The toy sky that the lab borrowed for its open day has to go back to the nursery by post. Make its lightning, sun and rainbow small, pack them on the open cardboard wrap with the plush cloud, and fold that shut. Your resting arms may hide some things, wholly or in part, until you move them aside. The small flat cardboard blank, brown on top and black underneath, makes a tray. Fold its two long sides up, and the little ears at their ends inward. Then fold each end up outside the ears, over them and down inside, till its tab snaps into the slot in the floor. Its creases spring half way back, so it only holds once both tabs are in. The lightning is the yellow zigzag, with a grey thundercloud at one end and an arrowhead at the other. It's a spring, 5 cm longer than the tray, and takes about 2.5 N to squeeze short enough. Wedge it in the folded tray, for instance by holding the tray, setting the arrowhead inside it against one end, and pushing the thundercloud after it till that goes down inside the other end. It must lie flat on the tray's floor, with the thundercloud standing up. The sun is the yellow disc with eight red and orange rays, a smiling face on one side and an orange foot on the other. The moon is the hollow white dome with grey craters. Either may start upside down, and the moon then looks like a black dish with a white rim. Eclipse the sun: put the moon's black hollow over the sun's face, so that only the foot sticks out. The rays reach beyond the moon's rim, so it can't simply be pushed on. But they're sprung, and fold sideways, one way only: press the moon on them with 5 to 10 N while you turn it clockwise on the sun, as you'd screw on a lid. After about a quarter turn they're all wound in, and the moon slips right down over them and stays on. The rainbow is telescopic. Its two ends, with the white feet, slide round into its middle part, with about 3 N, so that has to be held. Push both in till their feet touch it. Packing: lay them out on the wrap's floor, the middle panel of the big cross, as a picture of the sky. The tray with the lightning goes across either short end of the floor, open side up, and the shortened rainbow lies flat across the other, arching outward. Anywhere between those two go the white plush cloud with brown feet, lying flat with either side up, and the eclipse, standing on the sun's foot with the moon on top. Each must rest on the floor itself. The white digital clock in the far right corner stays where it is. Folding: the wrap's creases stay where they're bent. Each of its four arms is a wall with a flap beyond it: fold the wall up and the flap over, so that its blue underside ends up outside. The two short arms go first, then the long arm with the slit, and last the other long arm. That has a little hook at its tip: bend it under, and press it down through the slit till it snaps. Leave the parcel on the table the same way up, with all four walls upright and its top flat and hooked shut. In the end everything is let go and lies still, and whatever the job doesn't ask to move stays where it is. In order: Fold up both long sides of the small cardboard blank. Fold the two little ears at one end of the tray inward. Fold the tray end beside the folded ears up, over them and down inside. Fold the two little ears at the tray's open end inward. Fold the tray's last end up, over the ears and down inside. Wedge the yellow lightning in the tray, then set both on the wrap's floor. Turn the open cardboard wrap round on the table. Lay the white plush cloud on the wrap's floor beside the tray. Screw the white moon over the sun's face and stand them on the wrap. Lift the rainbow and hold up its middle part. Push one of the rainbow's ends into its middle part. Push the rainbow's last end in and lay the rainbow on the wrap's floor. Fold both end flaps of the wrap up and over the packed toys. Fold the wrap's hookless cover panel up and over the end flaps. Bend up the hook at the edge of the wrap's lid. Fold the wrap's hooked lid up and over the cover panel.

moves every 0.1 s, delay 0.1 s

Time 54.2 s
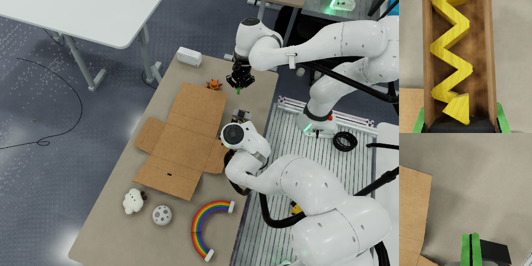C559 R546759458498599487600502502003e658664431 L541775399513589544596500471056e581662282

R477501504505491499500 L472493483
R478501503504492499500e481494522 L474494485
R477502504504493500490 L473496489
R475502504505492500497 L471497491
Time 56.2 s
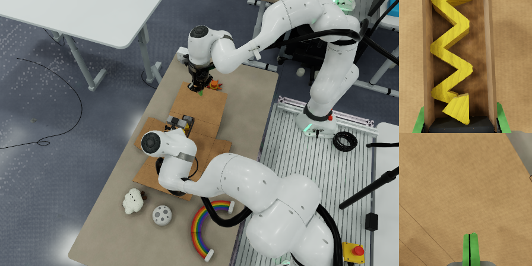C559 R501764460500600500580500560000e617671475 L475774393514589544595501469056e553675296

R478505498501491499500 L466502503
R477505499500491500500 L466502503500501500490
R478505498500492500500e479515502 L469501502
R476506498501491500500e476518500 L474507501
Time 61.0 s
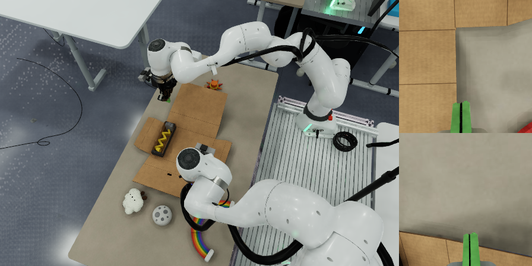C559 R464778460500600500541500591000e581708473 L504776354505599515594501466003e580661273

L501501496495499502500
L503503496493499502500
L506504497491500503490
L505504498492500503497
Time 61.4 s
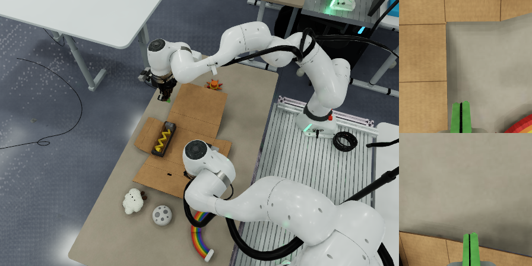C559 R464778460500600500541500591000e581708473 L506777353502600506594501466002e580661274

L503503497493500502498
L502501498496500501500
hold
hold
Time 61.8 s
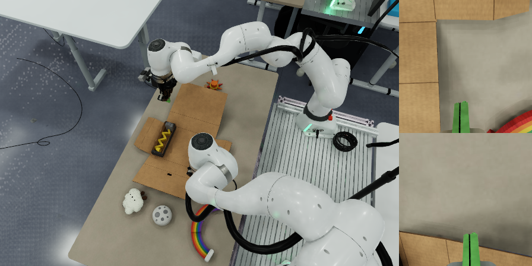C559 R464778460500600500541500591000e581708473 L507778353500600500594501466000e580661275

hold
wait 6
R500510500 L500510500
R500520499 L499520500
R499526499 L498527502
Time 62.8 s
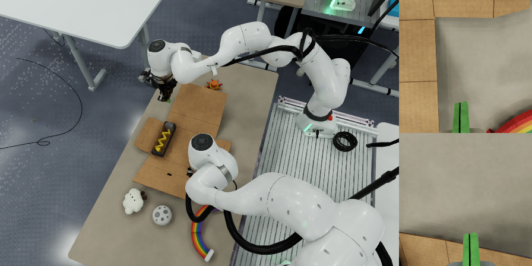C559 R464781459500600501541499591000e581708474 L507781352500600500594500466000e579661276

R499525499 L497526503
R502517498 L495518503
R506513497 L493513503
R511506500 L489506501
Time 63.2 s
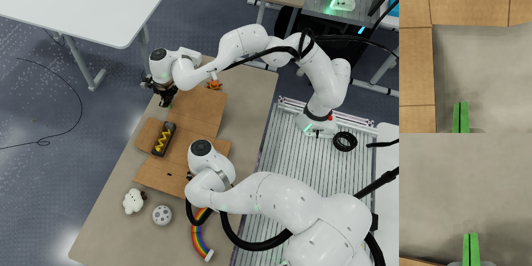C559 R465790458500600500541499591000e582708476 L505790353500600500594500466000e574663280

R514501503 L486502499
R520499505 L480500496
R525500504 L477501495
R532501503 L471501495
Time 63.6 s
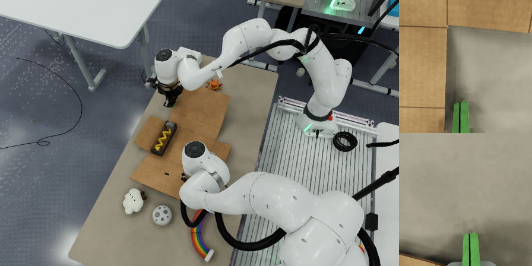C559 R472790460500600501541499591000e587701480 L498790351499600500594501467000e570664281

R536499503 L467501497
R524499501 L478500499
R523500498e517478499 L479501501
R528501496e519477496 L474500502
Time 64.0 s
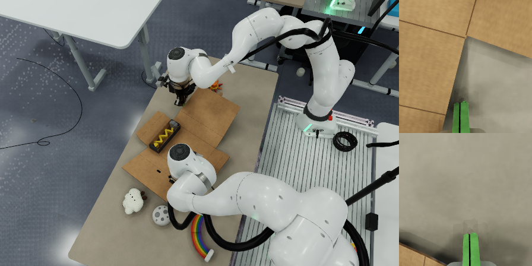C559 R483790461500600500541500591000e596690484 L488790350499600500594501466000e564666284

R524500498 L476500501
R524498497 L476502503
R527501493 L476500507
R524501494 L478500505
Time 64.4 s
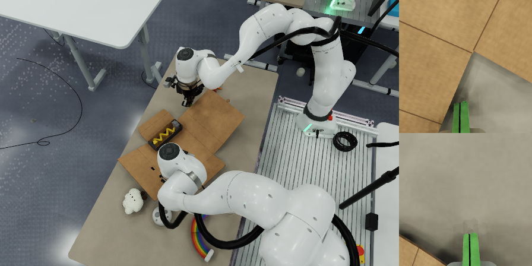C559 R495790459501600500541499591000e603683483 L477790351499600500594501466000e559669286

R523498493 L477502506
R526498489 L475501510
R522501491 L478500508
R522499489 L478502509
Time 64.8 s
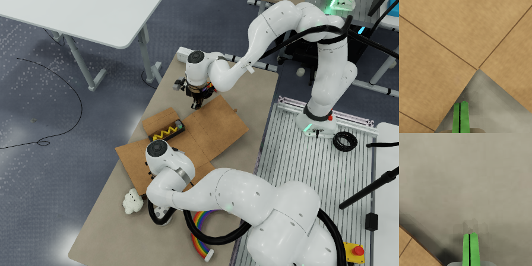C559 R505790456500600501541499591000e610676480 L467790353499600500594501467000e553673290

R524499485 L476500513
R521500488 L479499512
R519498487e515487483 L480502512
R521499482e515488481 L478501516
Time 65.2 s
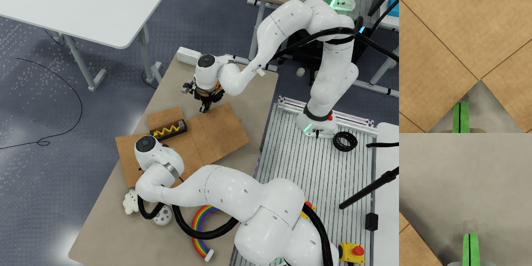C559 R513790451500600501541499591000e616671476 L459791357499600500594501466000e546678293

R518500485 L481500514
R517498483 L482502516
R518499480 L481501520
R516500484 L484501517
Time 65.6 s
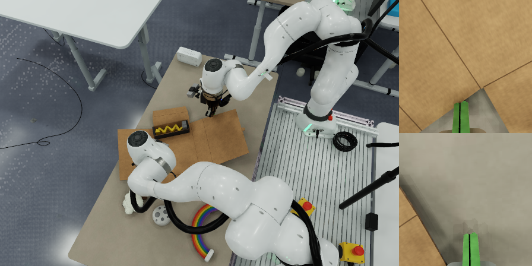C559 R521790443501600500541500591000e621668470 L451790364499600500594501466000e541684297

R515499481 L484502518
R515499476 L483501522
R513500481 L486501519
R510498483 L489502517
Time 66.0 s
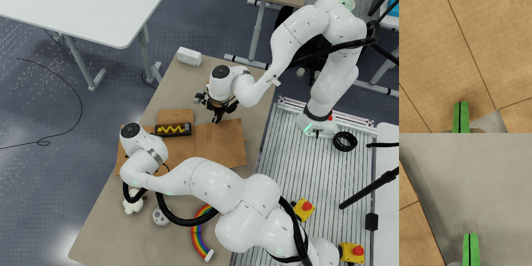C559 R528790435500600501541499591000e625665465 L445791372499600500594500466000e536693302

R509498481 L488500518
R510500477 L488500521
R508499481 L491503519
R503499488 L494500511
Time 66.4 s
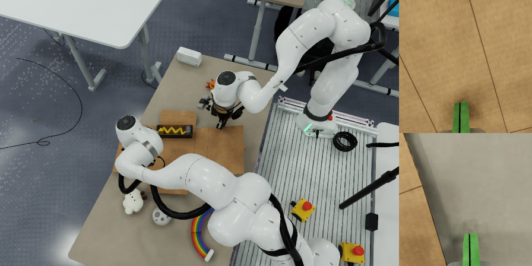C559 R532790427500600501541499591000e628664461 L441791379499600500594501466000e532701306

R502499492 L496499507
R503488502 L496490498
R504476510 L495480489
R504460513 L496464487
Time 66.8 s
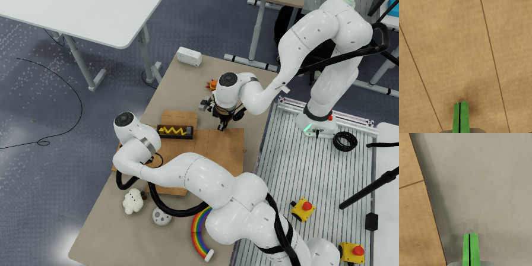C559 R532785429500600501541500591000e632663455 L439787379499600500594501466000e532702307

R504455506 L498458490
R500464514499499499514 L500466488501500499514
R497478526499498499506 L499477480501500499512
R496492522 L498490482501500499508
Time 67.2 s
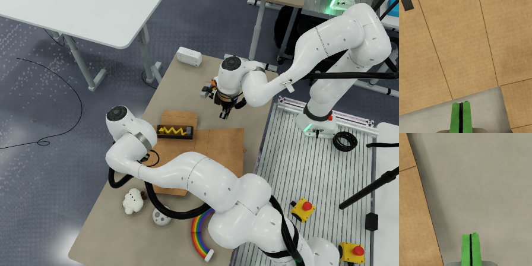C559 R533771436500600502540499591011e643662444 L438772372499600500594500467013e533697303

R496498520499498500507 L499497481501500500525
R496501523500498500512 L500502477501500500525
R494503535500498500509e492499517 L497502466501500500526
R494503524 L498499477501501499518
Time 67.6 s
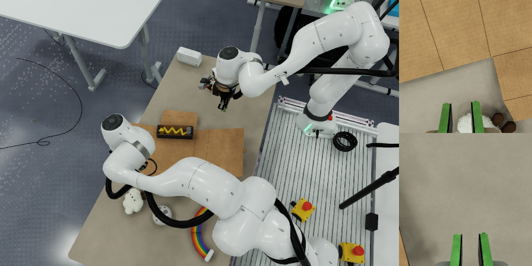C559 R531771448500600501539499592018e642661447 L436770360499600500595501467029e535690298

R494503520499498500512 L500501481500501500535
R494500525500497500512 L500502477500500500526
R492501536499498500509 L497500465501500500525
R493502524 L498499476501501500516
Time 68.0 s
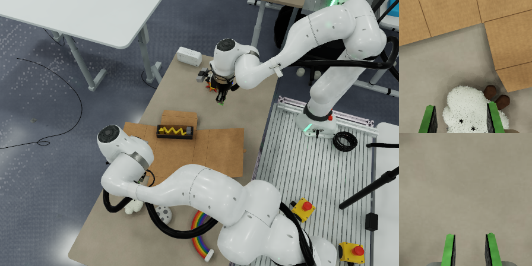C559 R529772459500600501536499593030e639661452 L436770349500600500594500467056e537685293

R494503521499498500511 L499502481501501500534
R494501525501497500511 L500503478500500500526
R493502535500498500509 L497500465501500500524
R493503524 L498499476501500500515
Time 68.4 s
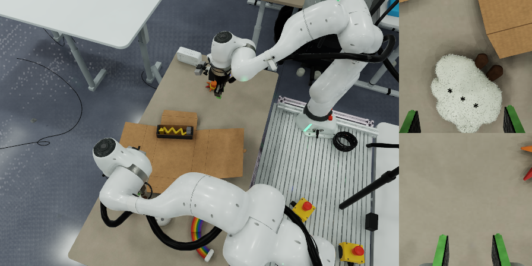C559 R527773471500600501534499594041e636662457 L435770338500600500594500467083e539682289

R494502522499498500512 L500501495501500500506
R493501525500497500512 L501502506
R492502534500498500509 L499501503
R494504524
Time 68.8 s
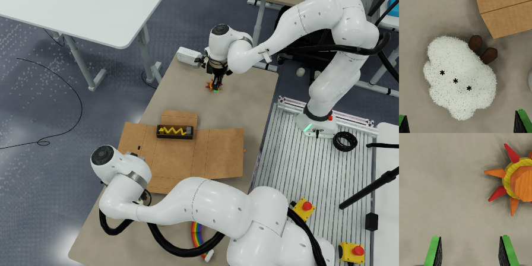C559 R525775482500600500532499595053e633662463 L435770337500600500594500467089e540680287

R495502517500498500511
R496499514500498500511
R495500518500499500509
R496502515
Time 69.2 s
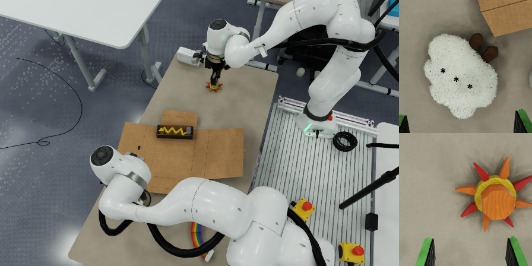C559 R524775490500600501531499595064e631664468 L435770336500600500594500467089e540680287

R497501509499498500500
R498500507
R497500507
R497500507
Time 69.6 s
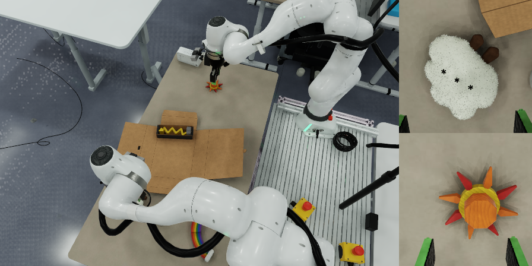C559 R523776493500600500530500596064e630664471 L435770337500600501594500467089e540680287

R497500507
R498500507
R498500504
R498500502
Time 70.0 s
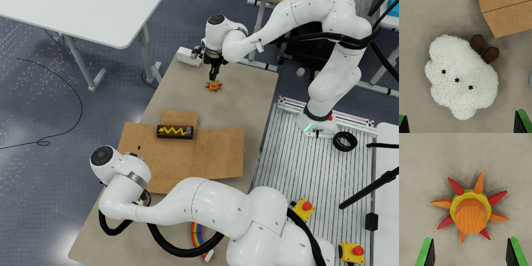C559 R523776496500600500530500596064e629665472 L435770337500600501594500467089e540680287

hold
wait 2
L498512493500504500500
L496524486500507500500
L495532481500507500500
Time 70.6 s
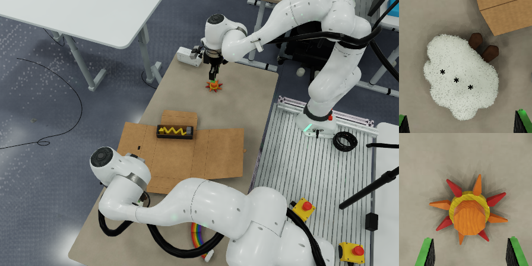C559 R522776496500600500529500596064e629665473 L434775334500600501593500462089e539681286

L495527485500506501500
L498514493500504501500
L500511497
L501513499
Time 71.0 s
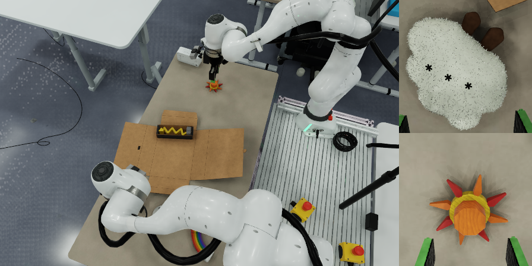C559 R522776496500600500529500596064e629665473 L433783330500600501590501457089e537682285

L500516499
L500514499
L500509499
L500504499
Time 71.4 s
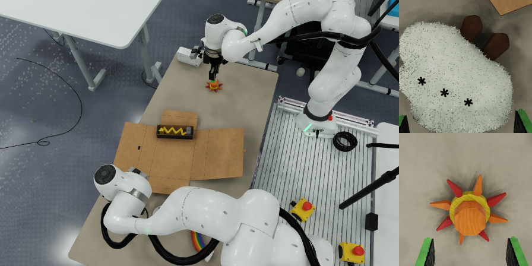C559 R522776496500600500529500596064e629665473 L433789330500600501590501457089e536683286

L500505499
L500506499
L500508499
L500508499
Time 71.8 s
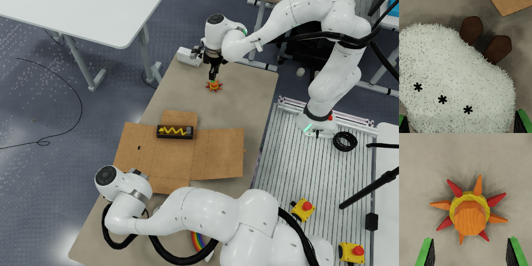C559 R522776496500600500529500596064e629665473 L433791330500600501590501457089e535684286

L500506499
L500503499
hold
hold
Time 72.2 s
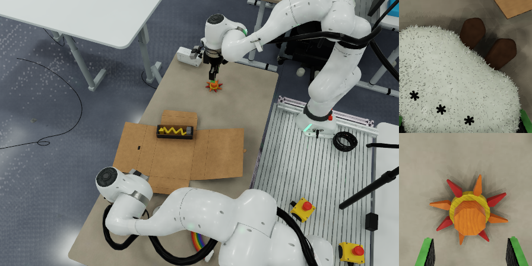C559 R522776496500600500529500596064e629665473 L433793330500600501590501456089e535684286

hold
hold
hold
L501499500500500500460
L501499500500500500460
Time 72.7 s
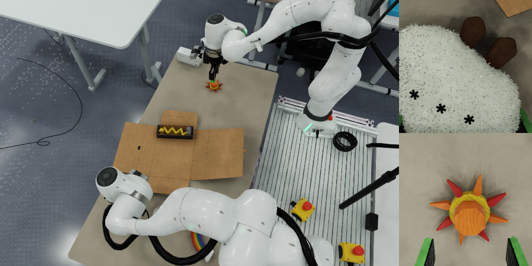C559 R522776496500600500529500596064e629665473 L433793330500600501590501456086e535684286

L500500500500500500460
L500501500499500500460
L500485500499500499460
L500467500500500499460
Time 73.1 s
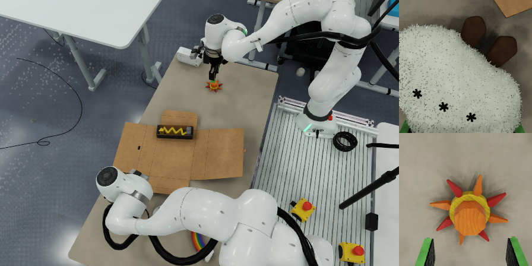C559 R522776496500600500529500596064e629665473 L433791330499600500590501456074e536683286

L504460506500499499460
L509468512
L513488524500498500490
L514497530500496500490
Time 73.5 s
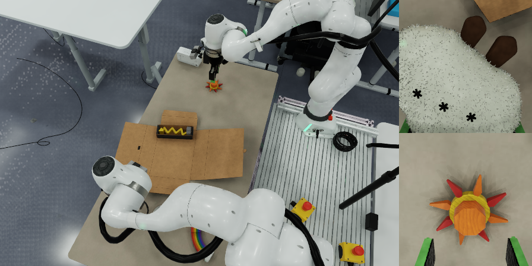C559 R522776496500600500529500596064e629665473 L435778335500600501591500458074e539681286

L514499526500497500490
L513498525500497500490
L513498526500496500490
L515500529499497500490
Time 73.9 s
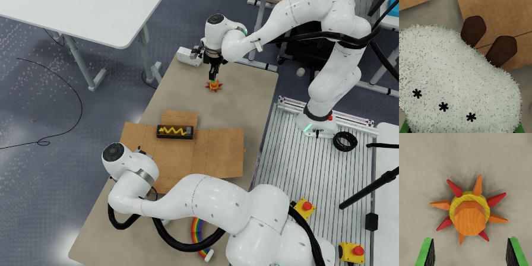C559 R522776496500600500529500596064e629665473 L441777347500600501593501463074e541681290

L515500529499497500490
L514500529500497500490
L513500527500497499490
L514500529500497499490
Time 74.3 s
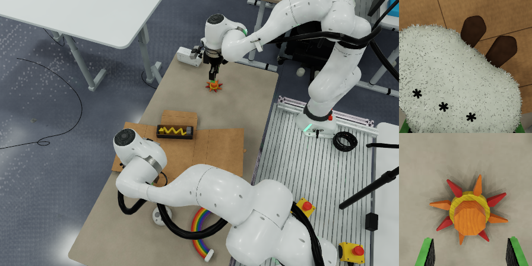C559 R522776496500600500529500596064e629665473 L448777359500600501594501467074e542681294

L514500530500497500490
L514500529500497500490
L515500528499497500490
L514500529499496500490
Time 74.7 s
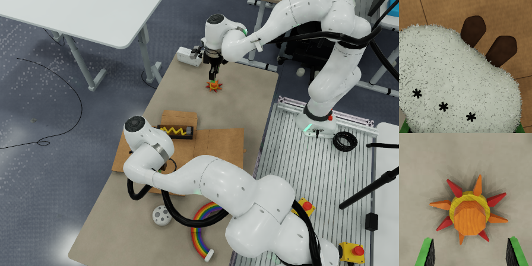C559 R522776496500600500529500596064e629665473 L454777371500600501596501472074e543683298

L514500529499497500490
L513500527500497500490
L510500522500497499490
L509500519500498499490
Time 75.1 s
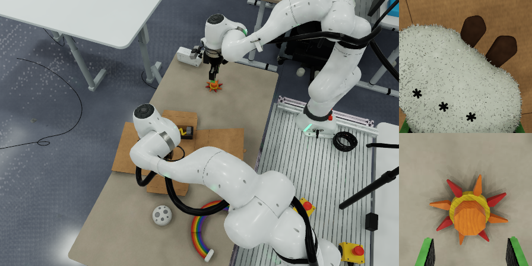C559 R522776496500600500529500596064e629665473 L460777383499600501597501476074e544685302

L508500517500498500490
L505500511
L503503507
L501506505
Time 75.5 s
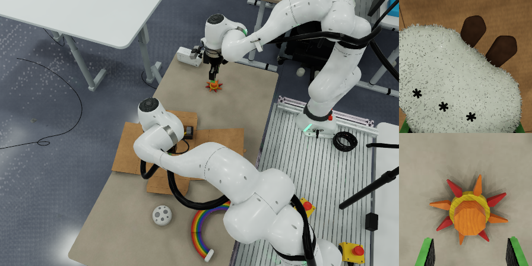C559 R522776496500600500529500596064e629665473 L463778388499600501598501478074e544687305

L502508506499499500490
L502507506
L502505505
L501505504
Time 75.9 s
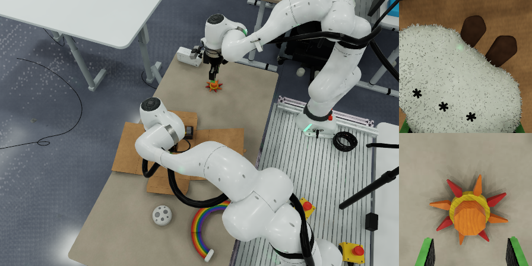C559 R522776496500600500529500596064e629665473 L464781390499600500598501479074e543688306

L501505504
L501503503
hold
hold
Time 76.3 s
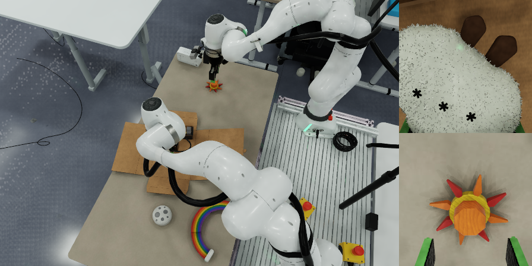C559 R522776496500600500529500596064e629665473 L464782391499600500598501479074e543689307

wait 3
L498510500
L497521500501500500490
L497524501
L499518501
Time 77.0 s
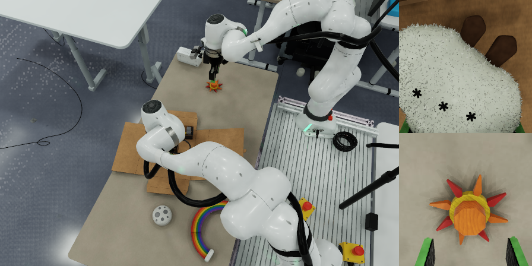C559 R522776496500600500529500596064e629665473 L463789391499600500598501479074e542691307

L500509501
L500510501
L500508501
L500503501
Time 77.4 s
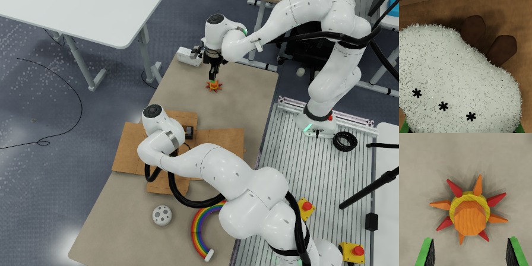C559 R522776496500600500529500596064e629665473 L463792391499600500598501479074e541692308

L500500500500500499516
L500500500500500499516
L500500500500500500516
L500501501501500500509
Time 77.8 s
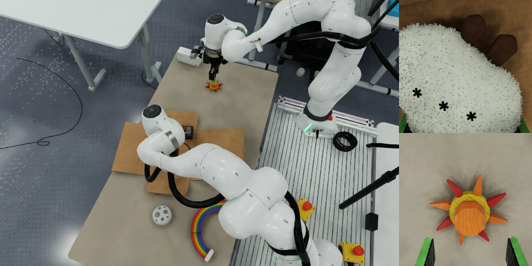C559 R522776496500600500529500596064e629665473 L463792391500600500598501479089e542692308

L501483501
L501463500
L502453496
L502460493
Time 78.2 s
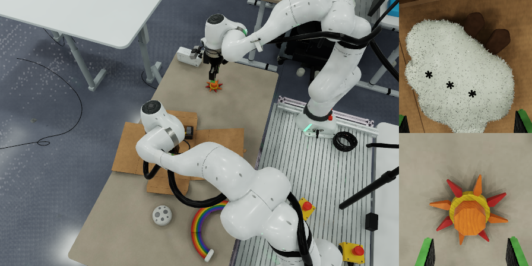C559 R522776496500600500529500596064e629665473 L463779390499600501598501479090e543688306

L502484481500497499500
L502496470500494499500
L503500468500495499500
L503500471501495500500
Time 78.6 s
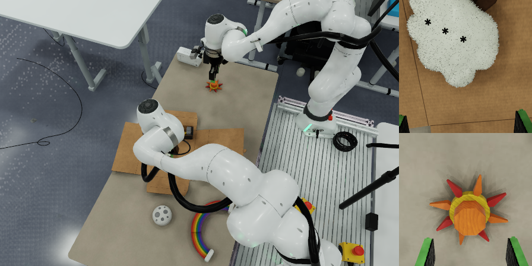C559 R522776496500600500529500596064e629665473 L463774380500600500599500485090e547682300

L503502470501495500500
L503504465501494500500
L502502479500497500500
L503501481500497500500
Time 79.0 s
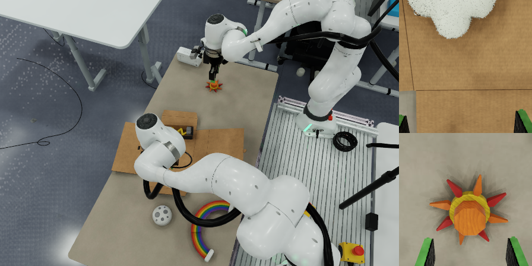C559 R522776496500600500529500596064e629665473 L464774367500600500600501492090e551676294

L503503475500495500500
L501504461500494500500
L502502463501495500500
L504503468501495500500
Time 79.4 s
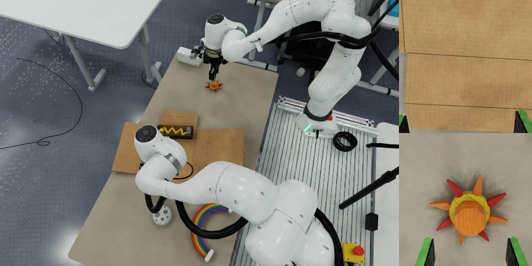C559 R522776496500600500529500596064e629665473 L464775354500600500600500500090e555672288

L503503467501494500500
L502502479501497500500
L502501481500497500500
L503503476500495500500
